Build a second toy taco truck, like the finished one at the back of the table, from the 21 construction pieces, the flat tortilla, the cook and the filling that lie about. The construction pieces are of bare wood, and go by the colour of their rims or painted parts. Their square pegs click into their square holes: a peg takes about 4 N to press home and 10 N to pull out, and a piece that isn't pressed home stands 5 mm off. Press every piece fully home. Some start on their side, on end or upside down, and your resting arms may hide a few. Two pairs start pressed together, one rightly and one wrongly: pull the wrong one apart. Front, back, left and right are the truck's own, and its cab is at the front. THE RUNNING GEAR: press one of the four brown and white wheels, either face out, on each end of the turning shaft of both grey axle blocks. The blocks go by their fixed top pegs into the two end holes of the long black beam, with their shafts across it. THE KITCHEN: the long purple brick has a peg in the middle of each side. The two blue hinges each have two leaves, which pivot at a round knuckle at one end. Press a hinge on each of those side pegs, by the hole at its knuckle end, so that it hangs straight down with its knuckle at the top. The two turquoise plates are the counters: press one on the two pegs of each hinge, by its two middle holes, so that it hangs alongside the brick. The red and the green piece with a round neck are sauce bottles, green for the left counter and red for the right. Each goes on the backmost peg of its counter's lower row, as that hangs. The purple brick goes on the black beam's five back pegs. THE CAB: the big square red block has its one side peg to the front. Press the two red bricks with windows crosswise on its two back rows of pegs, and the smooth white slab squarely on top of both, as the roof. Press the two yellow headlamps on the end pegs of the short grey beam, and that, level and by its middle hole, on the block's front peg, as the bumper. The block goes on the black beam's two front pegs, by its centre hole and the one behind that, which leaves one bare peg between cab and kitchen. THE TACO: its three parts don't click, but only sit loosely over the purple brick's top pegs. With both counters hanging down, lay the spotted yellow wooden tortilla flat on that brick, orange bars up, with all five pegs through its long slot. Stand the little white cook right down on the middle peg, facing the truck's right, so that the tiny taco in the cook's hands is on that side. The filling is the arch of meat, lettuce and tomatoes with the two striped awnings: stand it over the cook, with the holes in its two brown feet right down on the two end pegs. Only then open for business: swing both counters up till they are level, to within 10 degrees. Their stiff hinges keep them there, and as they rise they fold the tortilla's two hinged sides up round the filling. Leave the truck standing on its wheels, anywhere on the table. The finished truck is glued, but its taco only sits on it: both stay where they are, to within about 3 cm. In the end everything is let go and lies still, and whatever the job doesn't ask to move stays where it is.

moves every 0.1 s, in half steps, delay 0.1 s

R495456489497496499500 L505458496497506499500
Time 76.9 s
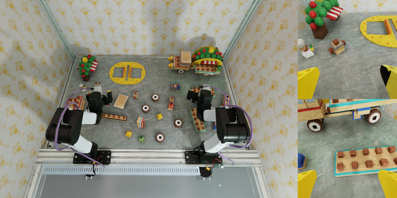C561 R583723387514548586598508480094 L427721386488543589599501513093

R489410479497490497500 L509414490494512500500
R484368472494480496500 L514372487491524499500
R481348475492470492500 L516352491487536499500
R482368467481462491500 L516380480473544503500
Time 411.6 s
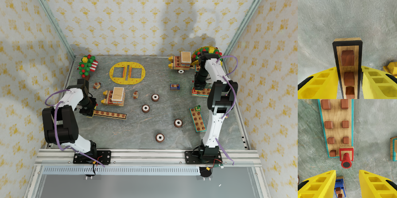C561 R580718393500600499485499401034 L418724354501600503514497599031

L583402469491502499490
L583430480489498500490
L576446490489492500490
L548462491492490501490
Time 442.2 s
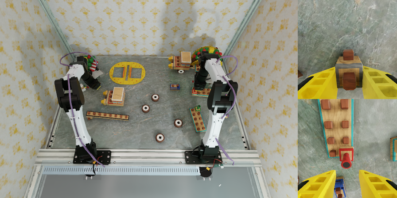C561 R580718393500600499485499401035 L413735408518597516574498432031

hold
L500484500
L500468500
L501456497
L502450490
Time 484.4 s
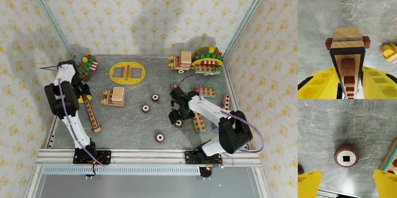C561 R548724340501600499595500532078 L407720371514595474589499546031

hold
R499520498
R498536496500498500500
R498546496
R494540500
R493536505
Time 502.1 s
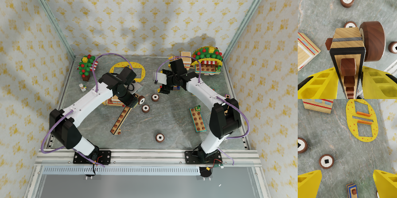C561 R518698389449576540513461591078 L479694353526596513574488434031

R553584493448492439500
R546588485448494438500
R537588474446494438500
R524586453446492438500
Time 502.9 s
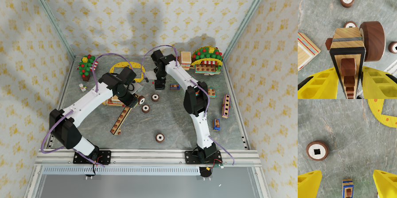C561 R515715398486598515495484599078 L479694353526596513574488434031

R515534422468504470500
R516532435472504475500
R517532438475504476500
R522532445475502478500
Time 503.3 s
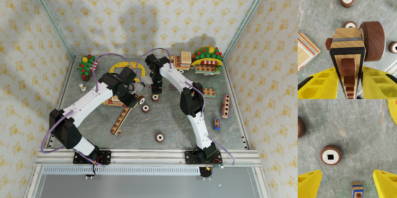C561 R511718392492599510494490599078 L479694353526596513574488434031

R526536448476502480500
R531542450476502480500
R532546452477502482500
R530550453477502482500
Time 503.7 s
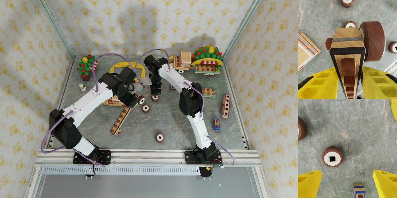C561 R511719391493599509494491599078 L479694353526596513574488434031

R527540456480502483500
R525532461480502484500
R525530461480502484500
R524528459480500484500
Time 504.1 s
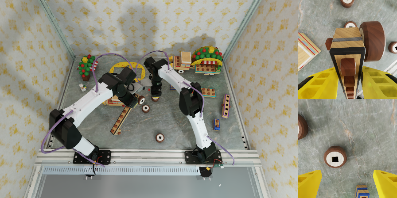C561 R512721390494600507494493600078 L479694353526596513574488434031

R525528461480500484500
R525530461480500484500
R522528465483500485500
R522522465484500487500
R517510469487500490500
R512500477491500493500
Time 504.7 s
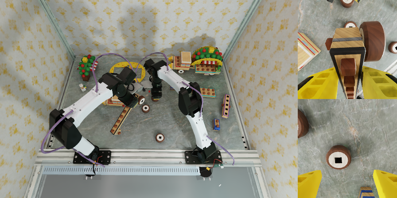C561 R513725388498600503494497600078 L479694353526596513574488434031

R509498485494500496500
R505498491
R501498497
hold
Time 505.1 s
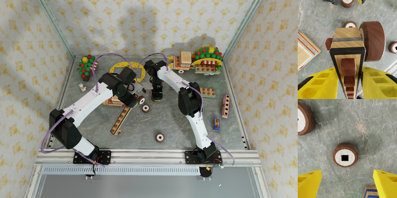C561 R514725386501600499494501600078 L479694353526596513574488434031

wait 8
R497516499
R494532496
R491542495
R486532504506502504500
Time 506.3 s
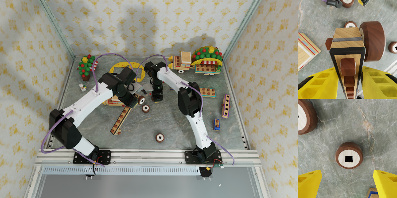C561 R515728383503600496494504600078 L479694353526596513574488434031

R484524513509502505500
R488520518509502507500
R488520518509502505500
R491522515507500506500
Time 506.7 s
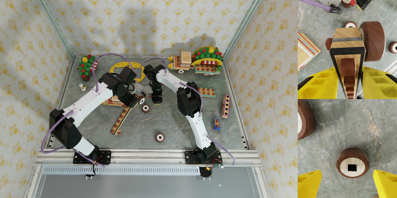C561 R515732383503600496494504600078 L479694353526596513574488434031

R491520515507500506500
R492524512506500504500
R493524514506500504500
R491518515506500504500
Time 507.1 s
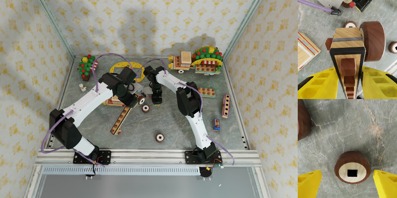C561 R514734383502600497495504600078 L479694353526596513574488434031

R493514514506500504500
R494512511
R494512511
R494510511
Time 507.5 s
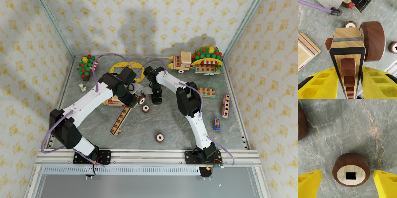C561 R514735383502600497495503600078 L479694353526596513574488434031

R494508511
R496508510
R498508505
R499506503
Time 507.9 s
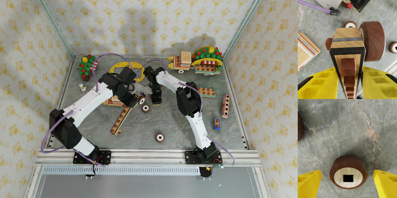C561 R514736384501600499495501600078 L479694353526596513574488434031

R501504502
hold
hold
hold
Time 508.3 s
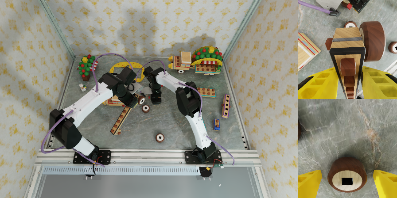C561 R513737384501600499495501600078 L479694353526596513574488434031

R500498500500500500460
R500498500500500500460
R502498499500500500460
R502498499500500500460
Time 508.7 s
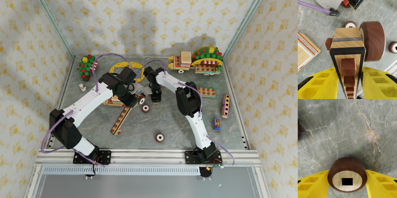C561 R513737384501600499495501600051 L479694353526596513574488434031

R500498500500500500460
R500498500500500500460
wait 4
L499498498507510510490
L497496497511520521490
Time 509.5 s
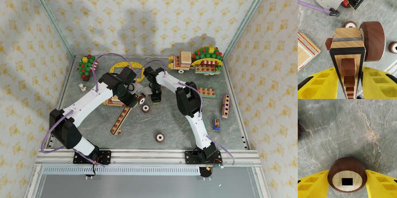C561 R513737384501600499495501600051 L480694353526596513574489434031

L495496493514530533490
L495498487515534539490
L491500484515536541490
L486500487516536543490
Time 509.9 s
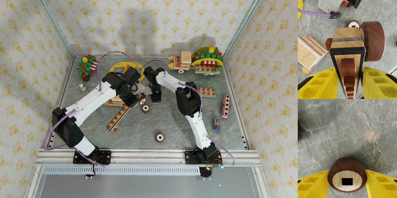C561 R513737384501600499495501600051 L480693354516597517566502425031

L482500488517536545490
L481498491518536547490
L481498491518536547490
L479496491518536547490
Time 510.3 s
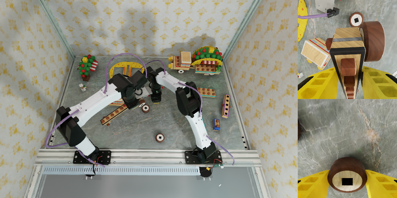C561 R513737384501600499495501600051 L480692352501597524550520416031

L480494493518536549490
L480494493518536549490
R500482500 L481492495520536548490
R500468500 L479490496521536550490
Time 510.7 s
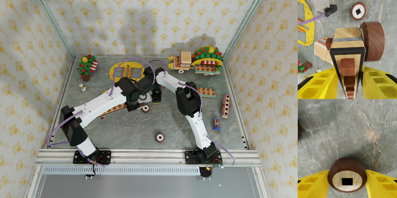C561 R513737384501600499495501600051 L479692351488594533530535411031

R502452499 L476490495521536550490
R503444497 L474494496520536552490
R504440490502490510490 L472496495521536554490
R503436486507482521490 L469500494520536557490
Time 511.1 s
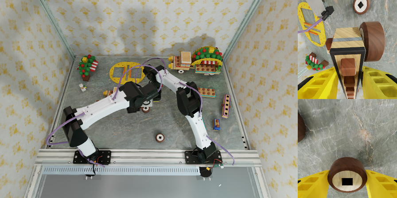C561 R513732385500600500494500600051 L479689351480587545508547412031

R499428477511474532490 L469500494520536559490
R487416484519468544490 L470496495520536559490
R478412494524466551490 L472494495522536558490
R472418496526464552490 L472492495522536558490
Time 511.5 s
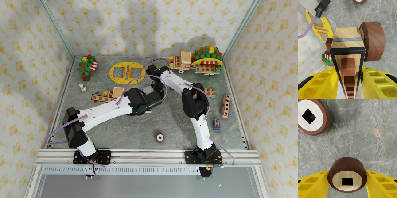C561 R515726379491600500484499599051 L478689350472578556483553417031

R470426491524464553490 L472490496524536557490
R469428487525464554490 L473486498525538554490
R467426488525462554490 L476480499526538552490
R465422489528462556490 L480474500527538549490
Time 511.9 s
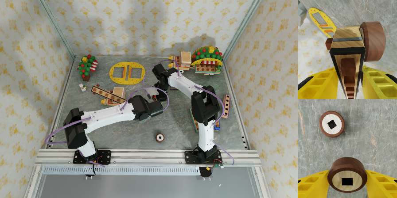C561 R514720375473596503471489595051 L477691348465567566456551426031

R464420487529462557490 L486466502529538544490
R464422483528462556490 L487466501531540543490
R465420480526462556490 L487466501531540543490
R465420478529462557490 L489466500531540543490
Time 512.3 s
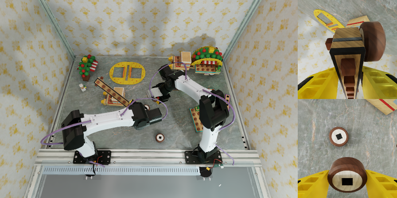C561 R512713371453588504461475589051 L475690348466555577434544439031

R466420475529462557490 L492464501531540543490
R467418473529462557490 L494466500534540544490
R465416474529460559490 L494466500534538544490
R466416471529460559490 L497464499534538544490
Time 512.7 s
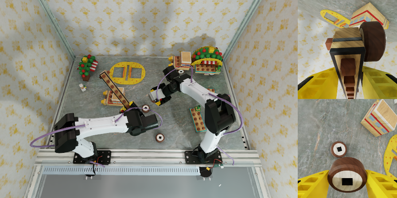C561 R509707366436577501454461580051 L474689347473542587416534457031

R466418466529460557490 L500466500528528531490
R467418464529462557490 L500466500523516518490
R467416464529462559490 L501470502519508509490
R469418463529462559490 L497478499518504507490
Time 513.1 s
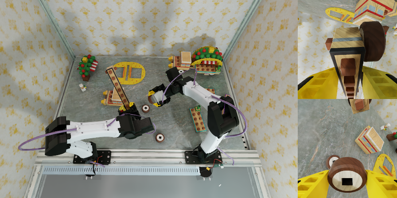C561 R506702362422562494452446569051 L474687347480534592407524471031

R467418462529462559490 L495480498517502504490
R466422460529462559490 L490482498515500505490
R467430464527466554490 L490484498514500503490
R469436468525470548490 L493486499512498502490
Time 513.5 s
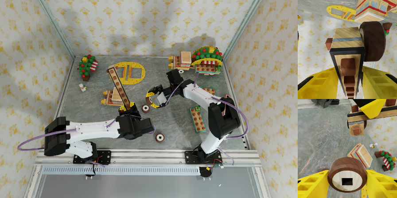C561 R502697358412546486456432559051 L475686347481530594406523474031

R471442473525472544490 L496492500507500501490
R470450471522472541490 L498496501
R466460471518478532490
R467472473513482525490
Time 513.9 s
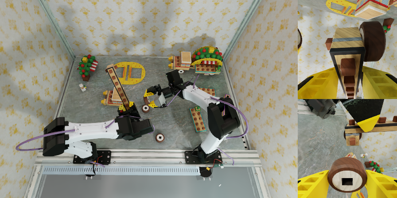C561 R498693356408534481462422549051 L474685347481526595406524475031

R470482476508488518490
R480482483504490516490
R483486485503492512490
R481488486503492512490
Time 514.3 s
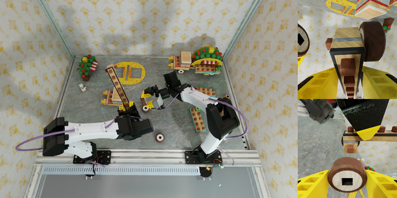C561 R495692354407530479464418545051 L474685347481525595406524475031

R478490483502492510490
R476494484501494508490
R481496486501494508490
R487496490500496506490
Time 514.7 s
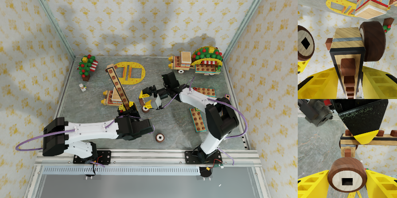C561 R492691353407529478464417544051 L474685347481525595406524475031

R492498492500496506490
R495496493500496506490
R495498493502496506490
R496496491502496506490
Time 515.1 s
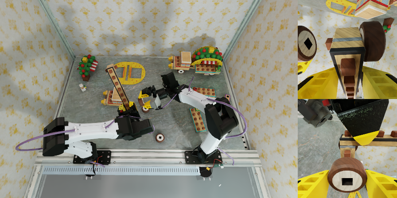C561 R492691353407528478465418544051 L474685347481525595406524475031

R496496491502496506490
R497494493
R498492494
R500492496
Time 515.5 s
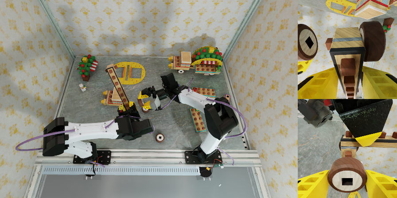C561 R491692352407527478465417543051 L474685347481525595406524475031

R500494496
R500496496
hold
hold
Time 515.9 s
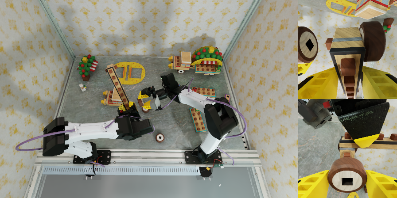C561 R491691352406526477466416543051 L474685347481526595406524475031

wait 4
L506498504502498495490
L512498508503498492490
L512498508503498492490
L518498507
L518498507
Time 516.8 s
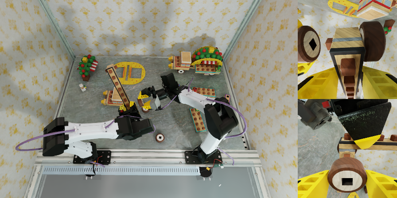C561 R491691352406526476466416543051 L475685347482526595407527475031

L523496508
L528494510
L525492509
L520492507
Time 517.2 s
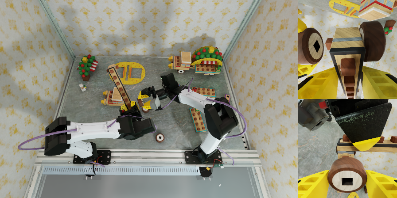C561 R491691352406526476466416543051 L476685348482526595407526475031

L516494506
L514494507
L513494505
L513494505
L510494504
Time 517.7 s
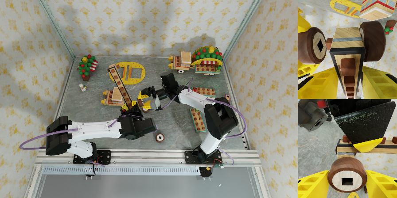C561 R491691352406526476466416543051 L478685348482526595407527475031

L503496503
L501498502
hold
hold
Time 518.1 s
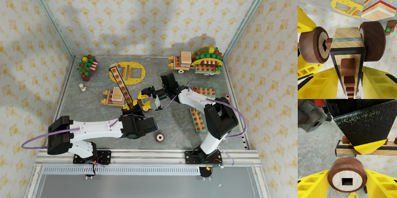C561 R491691352406526476466416542051 L479684348482526595407527475031

hold
hold
hold
L497496503501498502490
L497494503500498504490
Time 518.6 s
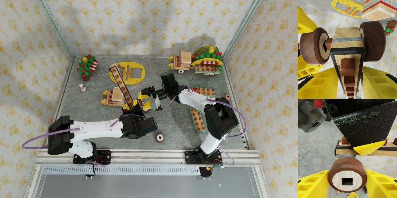C561 R491691352406526477466416542051 L479684348482526595407528475031

L497494503500498506490
L494498502499498507490
L494500500499498507490
L493502499499500507490
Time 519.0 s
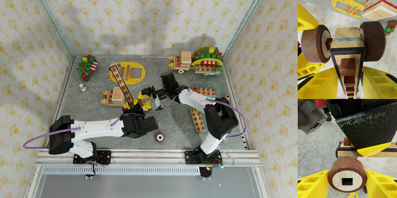C561 R491691352406526476466416542051 L480683349481526595408528474031

L492502497499500507490
L493502499499500507490
L493502499
L496500500
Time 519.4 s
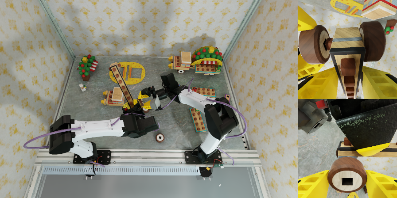C561 R491691352406526476466416542051 L479683349481526595407526474031

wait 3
L504498500502500495490
L510496502503500488490
L510496502503500488490
L510496502504500490490
R499502498 L514494503505500485490
R497504497 L521490504506500478490
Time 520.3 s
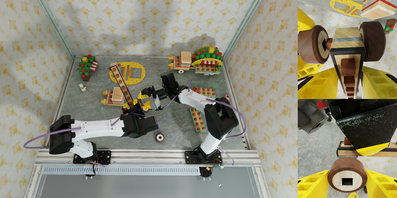C561 R491691352406526476466416543051 L479684349481526595407526474031

R495504493498498501490 L526488504506502474490
R493502494 L529486503507502471490
R492504492500496500490 L536482504509502464490
R489504489 L543478504509502459490
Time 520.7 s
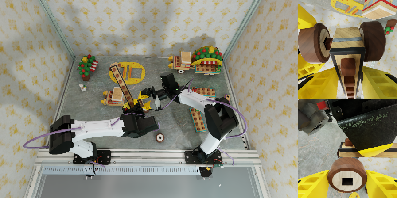C561 R491691351407526476465417544051 L479683349481526595407527474031

R489504489 L543478504509502459490
R489504489 L543478504509502459490
R489504489 L541478504509502459490
R489504489 L541478504509502459490
R489504489 L541478504509502459490
R492504491 L535482505509502464490
R493504494 L528484505506500469490
R493502494 L528486505507500471490
R494502496501498502490 L521488504507500475490
R497500499 L519492503505500481490
L517492504506500482490
L517492504506500482490
L518492501506500482490
L518492501506500482490
L516492502506500482490
L517492504506500482490
L517492504506500482490
L517492504506500482490
L516492502506500482490
